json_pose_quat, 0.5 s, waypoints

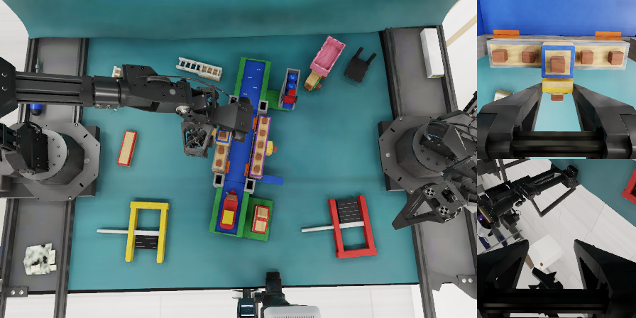R -167 -284 261, -43 68 -60, 6 -64 -77, 49. L 48 72 98, -2 -16 -99, -98 18 -1, 30. Camera -164 7 800, 21 0 -98, -2 -100 0
{"right": {"position": [-0.167, -0.284, 0.261], "rotation": [0.408, -0.886, -0.119, 0.187], "gripper": 0.049}, "left": {"position": [0.048, 0.072, 0.098], "rotation": [0.060, 0.638, -0.765, 0.055], "gripper": 0.030}}

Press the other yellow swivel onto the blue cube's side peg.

{"left": {"position": [0.044, 0.068, 0.097], "rotation": [0.064, 0.637, -0.766, 0.057], "gripper": 0.016}}
